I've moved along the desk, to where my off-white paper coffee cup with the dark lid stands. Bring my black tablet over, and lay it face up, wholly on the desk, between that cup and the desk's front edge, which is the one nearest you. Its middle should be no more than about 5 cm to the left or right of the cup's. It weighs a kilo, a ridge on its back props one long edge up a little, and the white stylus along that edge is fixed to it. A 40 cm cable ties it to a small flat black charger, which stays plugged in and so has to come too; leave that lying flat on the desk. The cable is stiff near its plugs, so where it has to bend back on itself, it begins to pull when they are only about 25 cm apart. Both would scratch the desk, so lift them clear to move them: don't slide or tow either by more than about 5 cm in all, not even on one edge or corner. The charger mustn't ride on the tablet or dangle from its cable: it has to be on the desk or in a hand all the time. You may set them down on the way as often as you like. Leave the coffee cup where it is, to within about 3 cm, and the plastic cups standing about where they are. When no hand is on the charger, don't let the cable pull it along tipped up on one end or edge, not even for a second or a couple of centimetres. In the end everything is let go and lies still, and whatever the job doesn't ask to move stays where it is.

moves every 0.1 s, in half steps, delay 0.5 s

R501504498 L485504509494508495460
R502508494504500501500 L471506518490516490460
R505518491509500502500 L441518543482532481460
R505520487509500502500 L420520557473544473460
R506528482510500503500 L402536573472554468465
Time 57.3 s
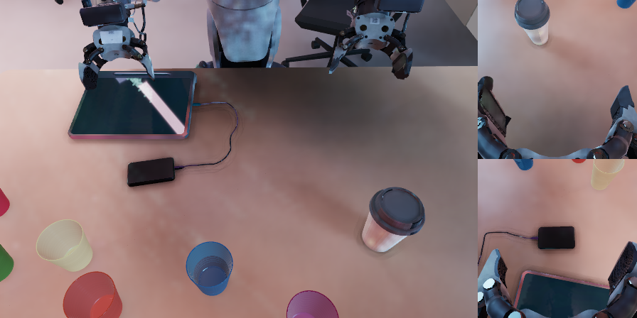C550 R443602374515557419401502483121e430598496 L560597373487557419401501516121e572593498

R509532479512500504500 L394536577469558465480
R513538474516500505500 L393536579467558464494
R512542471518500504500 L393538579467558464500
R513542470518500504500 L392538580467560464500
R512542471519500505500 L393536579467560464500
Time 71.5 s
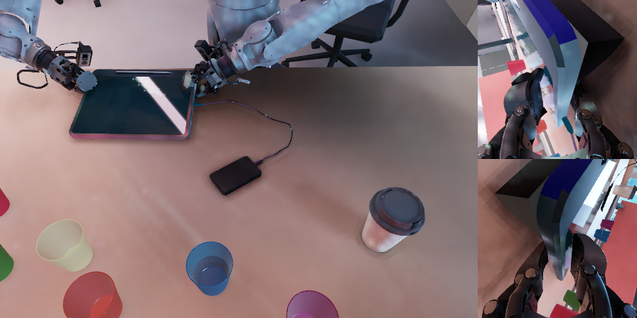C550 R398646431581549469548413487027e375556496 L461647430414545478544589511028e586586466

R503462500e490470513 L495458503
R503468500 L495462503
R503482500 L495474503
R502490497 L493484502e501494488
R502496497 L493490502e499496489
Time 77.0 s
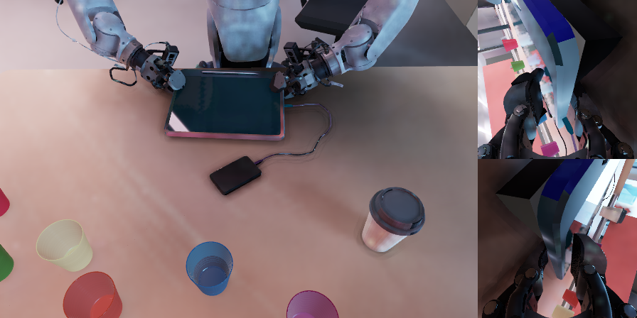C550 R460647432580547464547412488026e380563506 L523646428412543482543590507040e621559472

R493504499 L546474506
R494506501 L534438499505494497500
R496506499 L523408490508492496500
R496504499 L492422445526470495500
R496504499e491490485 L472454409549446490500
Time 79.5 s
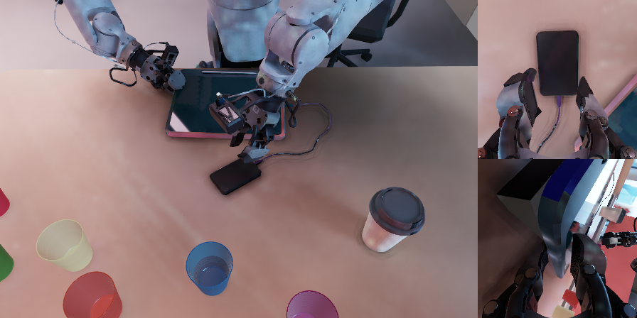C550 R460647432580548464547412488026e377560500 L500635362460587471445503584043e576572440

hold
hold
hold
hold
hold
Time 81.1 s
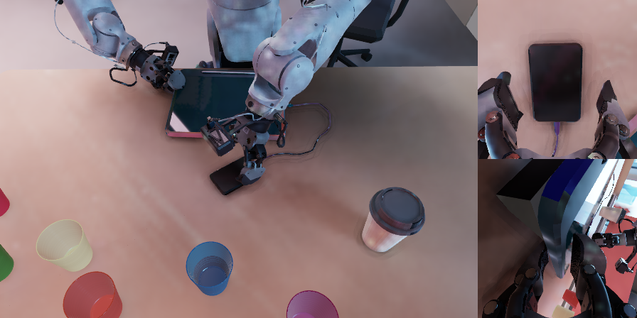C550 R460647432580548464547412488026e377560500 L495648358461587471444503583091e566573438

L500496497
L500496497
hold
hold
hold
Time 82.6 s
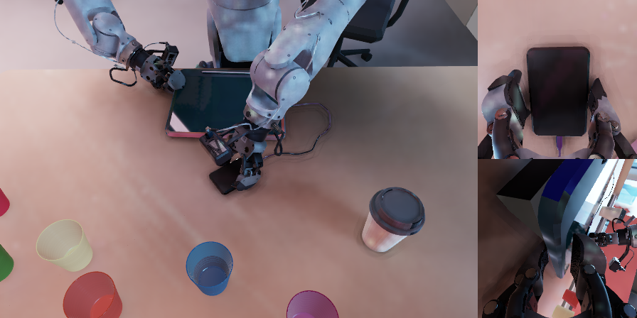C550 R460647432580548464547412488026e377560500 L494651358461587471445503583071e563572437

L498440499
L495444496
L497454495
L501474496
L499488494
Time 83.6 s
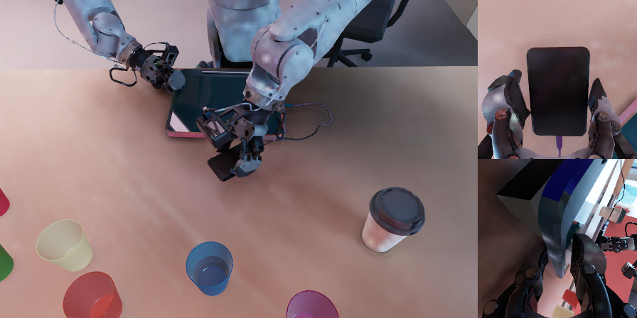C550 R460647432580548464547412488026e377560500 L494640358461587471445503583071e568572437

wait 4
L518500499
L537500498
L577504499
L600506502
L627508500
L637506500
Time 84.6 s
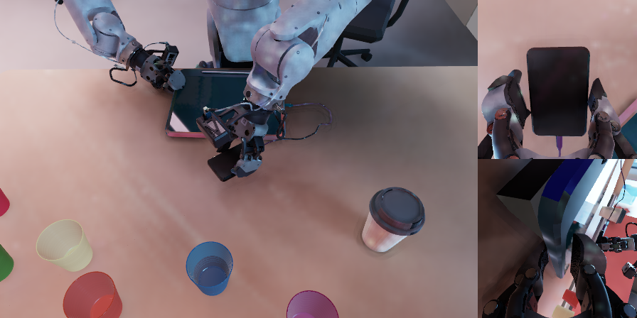C550 R460647432580548464547412488026e377560500 L495639357461587470445503583071e570572438

L642506500
L642506500
L642506500e558490533
L642506500e551488529
L628518498
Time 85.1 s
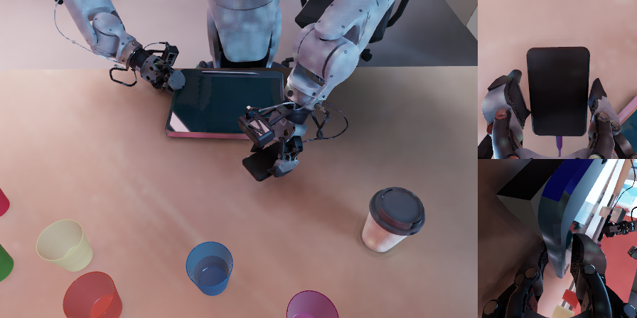C550 R460647432580548464547412488026e377560500 L520639357461587471445503584071e585571442

L617532500
L569550503
L530562503
L498552506
L499538504
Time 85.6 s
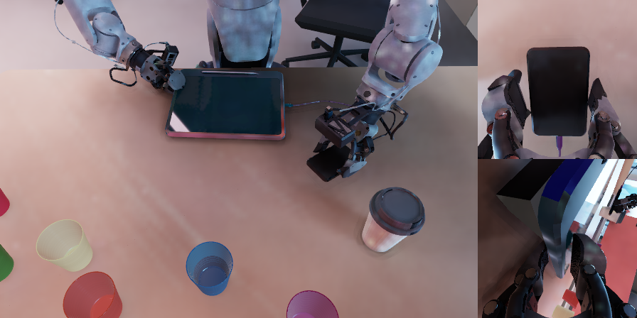C550 R460647432580548464547412488026e377560500 L554640356460587470445504584071e598569448

L502518501
L502508504
L502504504
L502504504
L502504504
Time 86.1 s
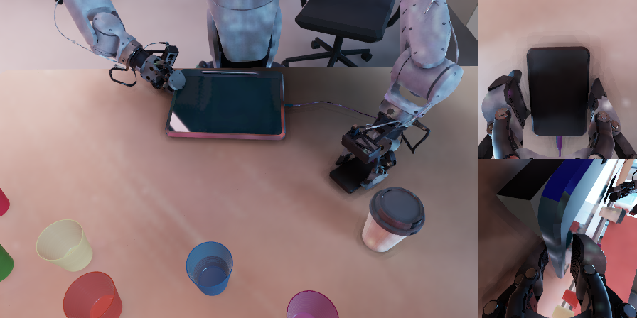C550 R460647432580548464547412488026e377560500 L563651356461587470444504583071e599568448

L502504504
L502504504
L500504503
L500504503
L500502503
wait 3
L502502501501500498514
L502500501500500500514
L502482501500502500512
L501460498
L492420504481512505500
L487394513464526507500
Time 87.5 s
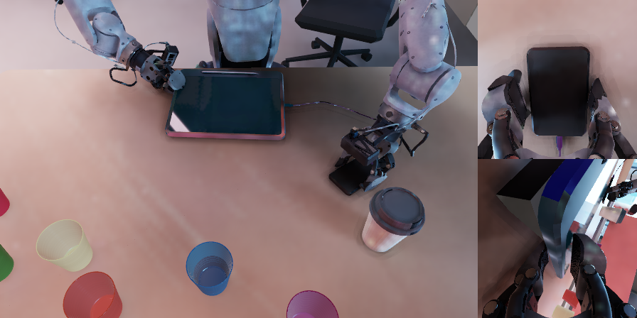C550 R460647432580548464547412488026e377560500 L563651356461587470445504583072e599568449

L482404549452540506500e594456581
L472416572446550504500e591444589
L463454609447556499500
L456474621446558498500
L453492636450560496500
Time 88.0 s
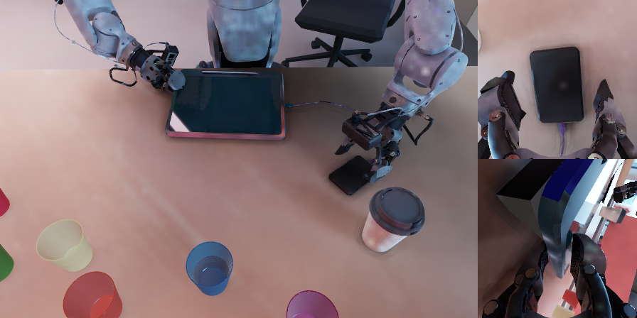C550 R460647432580548464547412488026e377560500 L562639358457583465453513587084e607565455

L454492634450562496500
L454496634450562496500
L453500636451560495500
L450502639452560493500
L451502637452562493500
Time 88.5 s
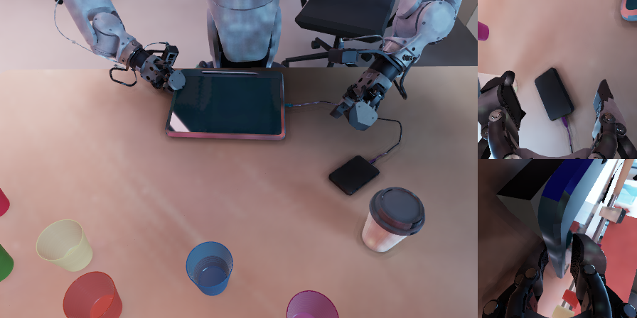C550 R460647432580548464547412488026e377560500 L552625382435560454497559581084e625553474

L456522621459554494500
L463540603464544494500
L476546563478526498500
L489546530493510499500
L497524508
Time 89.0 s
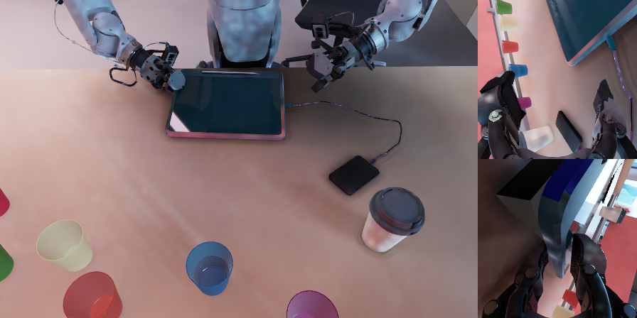C550 R460647432580548464547412488026e377560500 L540624416416546471536587534084e629545482

L496506502
L498498496e498506509
L498498496
L501498496
L501498496
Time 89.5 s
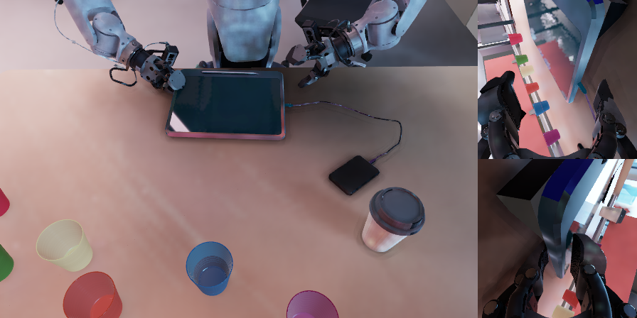C550 R460647432580548464547412488026e377560500 L535634431412544482543590510084e628549484

L500498497
hold
hold
hold
hold
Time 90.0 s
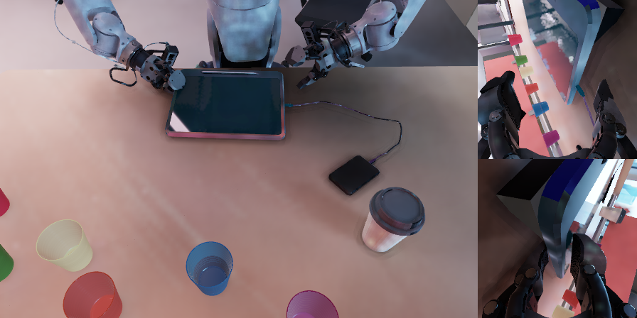C550 R460647432580548464547412488026e377560500 L535634431412544482543590510084e628550485

L496512499500500500460
L493524499500500500460
L490542500500500500470
L487554500500500500490
L478544496
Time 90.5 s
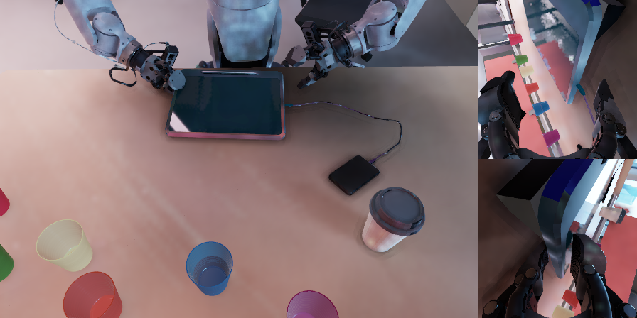C550 R460647432580548464547412488026e377560500 L535634431412544482543590510084e627551485

L472526493
L471512492
L472506493
L473504492
L473502492
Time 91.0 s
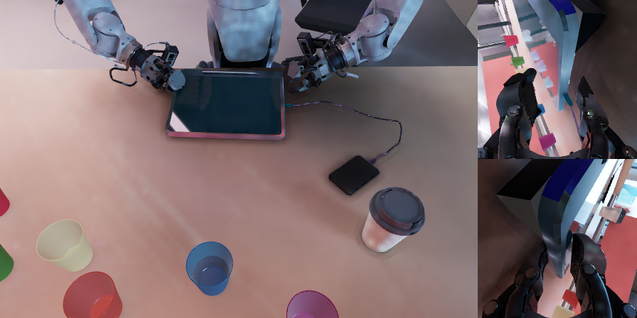C550 R460647432580548464547412488026e377560500 L532644431412544482543590510043e624558485

L484502495
L497500498
L498500499
L500500497
R500494500 L501500498498500499460
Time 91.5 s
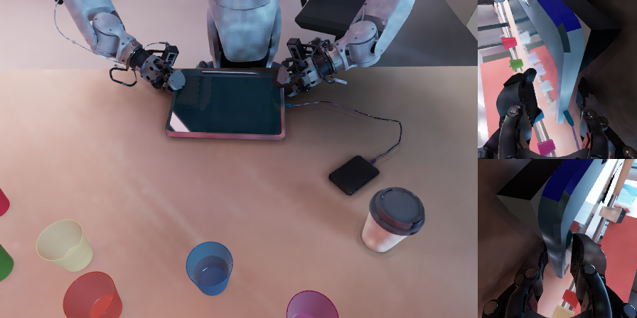C550 R460647432580548464547412488026e377560500 L525645429412544482543590510043e621563484

R500488500 L501500498498500499460
R498488499 L495492496499500502470
R500492500 L494490498499500502475
R501486498 L497482498497500500475
R503478500 L498474499496500502475
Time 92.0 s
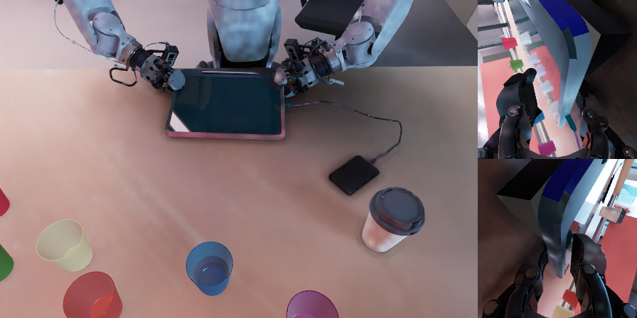C550 R460647432580547464546412488026e377560500 L525646429413545482544589510030e620563483

R503466500 L498466499
R502460501 L497460500496500502490
R500464500 L497462500
R502470501 L498470503
R502484501 L498482503
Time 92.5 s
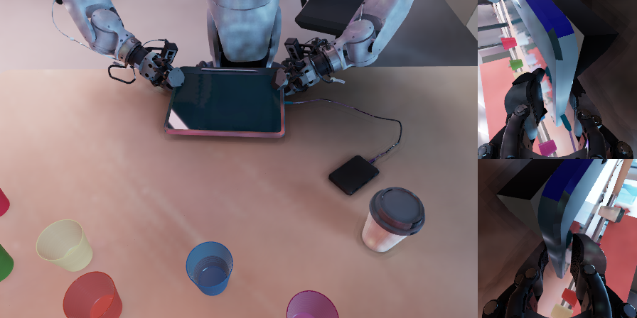C550 R460644432580548464547412488026e375556499 L525644429412544481544590508026e621562483

R502494501 L497492500
hold
hold
hold
hold
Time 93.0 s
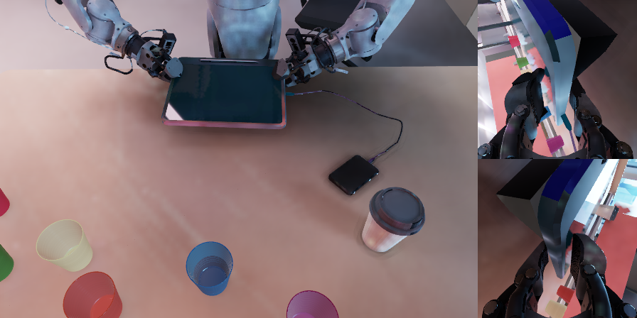C550 R460636432580548464547412488026e373551498 L524636429412543480543590507026e624558484

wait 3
R516498500 L512498501
R528498499 L525498504
R552498498 L549498505500498500490
R570498499500498497490 L568500507
R592496496 L588500508500496500490
R605496493500496497490 L602502509500494500490
R613494492 L609504509501494498490
R614492490500496497490e548572477 L611504508501494498490
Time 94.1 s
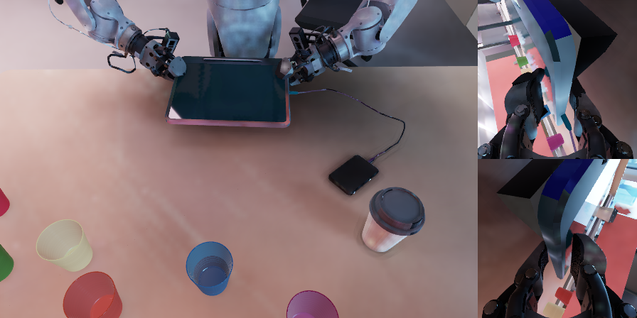C550 R465637432580549464548413488026e375554498 L530636429412544480543590507026e626554485

R617492490e550568463 L612504506
R617492487498494496490 L612504506501496498490
R617494487498494496490 L612504506501494498490
R617494487 L612506506500494497490
R617494487501496496490e566550438 L612508506501494496490
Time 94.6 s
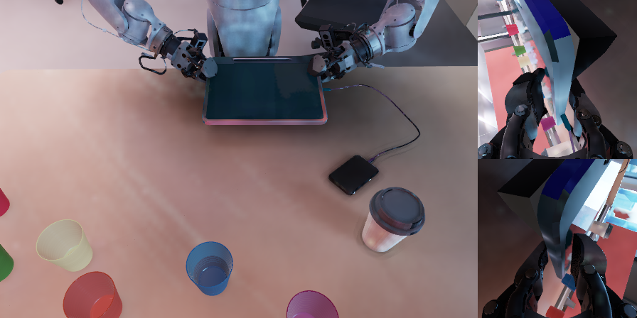C550 R489637432581549468548413489027e385571499 L554636431413543476542590509025e630544487

R615496486501496496490e565540424 L610510505502494497490
R591510487498494499490 L586524504
R566524490 L562540502
R535532494 L532546502e483556509
R518534496e510498462 L513544503e480554512
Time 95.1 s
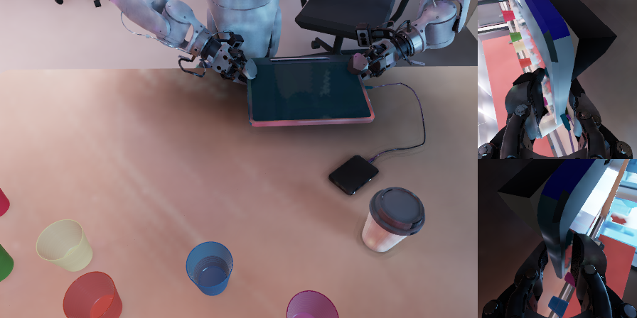C550 R517638430582549470548413491027e399585491 L581636432414543472541590511025e631540487

R510526497e499492453 L505536504
R507516498 L502528504
R507504498 L502516504
R508498499 L502508504
R507498501 L502504504
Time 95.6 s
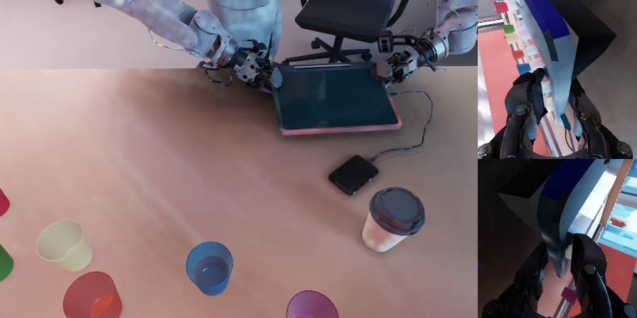C550 R529645429583549472548413491026e409591481 L594643431415543471542590511025e629548487

R507498501 L502504504
R507498501 L501504506
R507498501 L501504506
R507498501 L501504506
R507498501 L501504506
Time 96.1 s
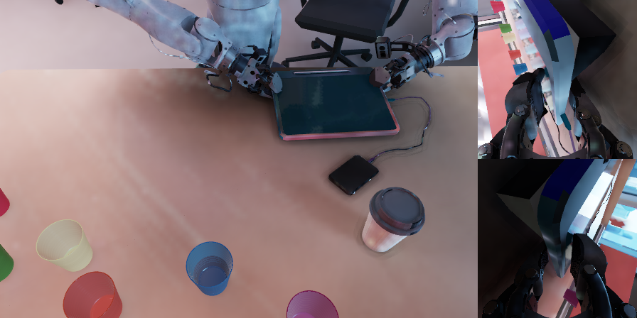C550 R529647428583548472548413493026e409590476 L594646431415543470541590512025e627552488

R507498501 L501504506
R507498501 L501504506
R507498501 L501504506
R507498501 L501504506
R507498501 L501504506
R507496501501500498516 L502504501
R507494501504500498516 L501502498
R507494501504498498514e495492474
R500500497504500501500e493488467 L504502501
R486500502 L504502501
R472500506 L504502501e496508515
R461498508 L509504502e495510516
R455498508e459474494 L512504501
R461474508e457468487 L512504501
R470446502 L510502500
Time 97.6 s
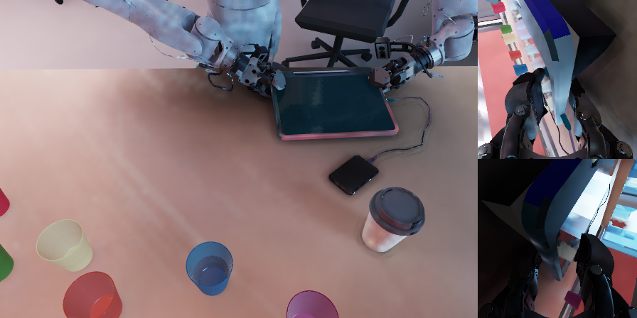C550 R530646429584548474548413491042e407588473 L593646431414543471541590512025e626553488

R483444499 L507502501
R484460498 L503502502
R487486497 Le495510513
R494502495 Le496510512
R494510495
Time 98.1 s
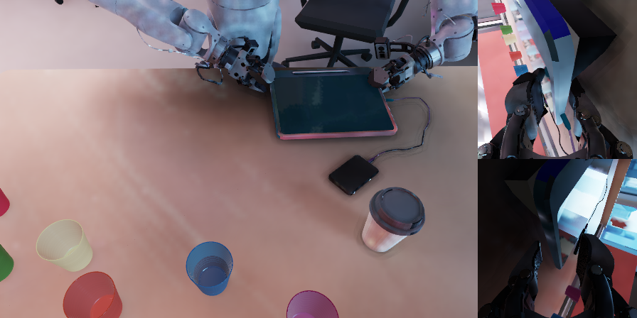C550 R523638432584548474547412491042e399583473 L594646431414543471541590511025e626554490

R494510495
R494510495
R494510495
R495508496
R497506498
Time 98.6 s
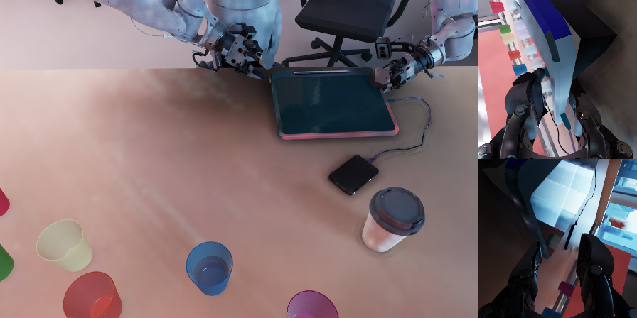C550 R521632432584547474547412491042e396580473 L594647431415543471542590512025e625555491

hold
hold
hold
hold
R499496502 L500498500502500501518
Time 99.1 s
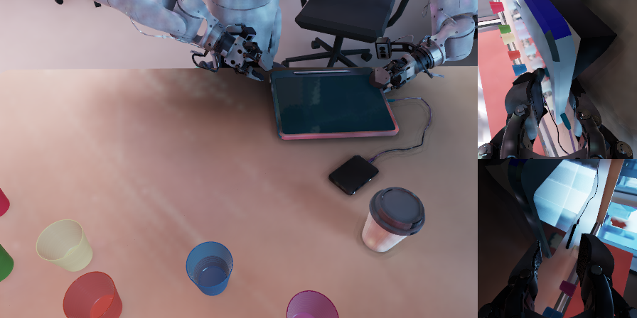C550 R521633431583548474548413490042e396580473 L594646431415543471542590512025e625555491

R497492500 L500494500503500500518
R496484502 L500494497503498500515
R493478502
R492472504 L511498506e494512508
R490468503 L524498508e491516508
R489466501 L535492510
R488466503 L537484508
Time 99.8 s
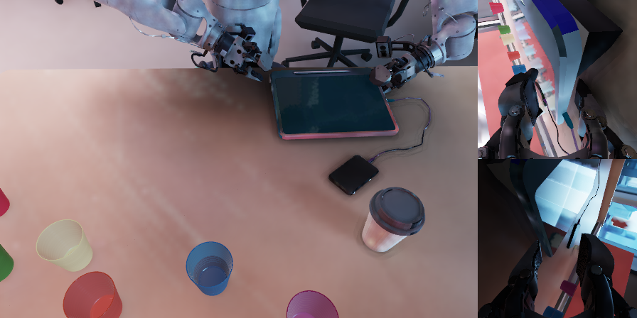C550 R520632431583549474548413490042e395580473 L595646431415544472542590513042e626555491

R490470503 L529452505500492500500
R493474502 L519422502500486500500
R494480501 L508406509502488501500
R496484502 L502408514504488501500
R497492500 L500434513504490501500
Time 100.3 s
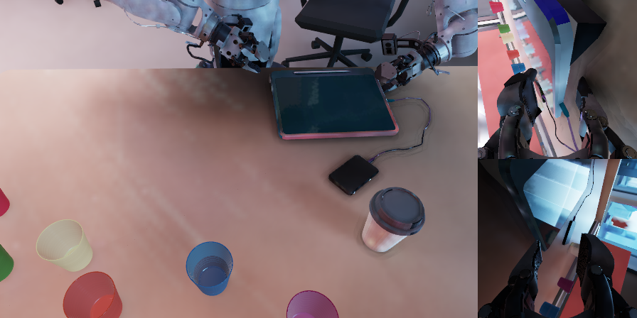C550 R518625432583549474548413490042e392577473 L600644434415544472542590514042e627550492

R500496500 L498458519506496499500
L499482514
L501484498
L501492496
L498496496
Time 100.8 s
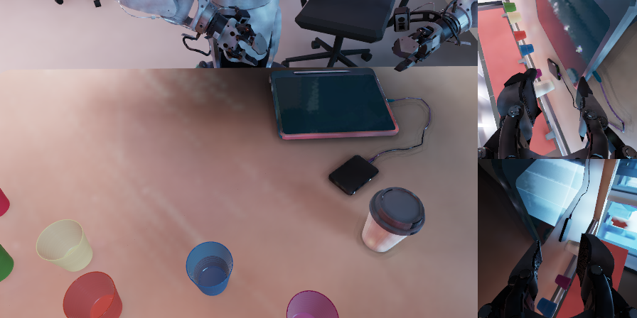C550 R516621432583549474548413490042e390575474 L604623432419543461540590518042e633528490

L498498496e499502492
Le500500490
Le499500489
Le499500489
Le499500489
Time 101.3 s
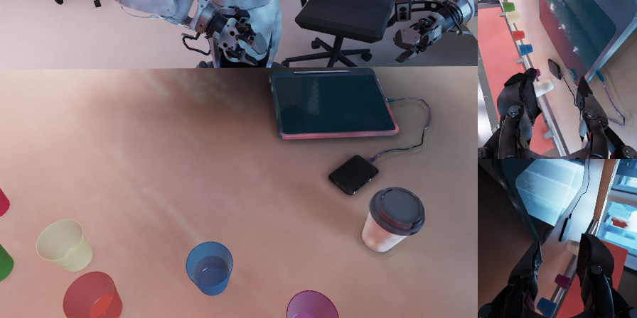C550 R516621432583549474548413490042e390575474 L604621434420545461540589520042e633520486

Le499500489
Le499500489
Le499500489
Le499500489
Le499500489
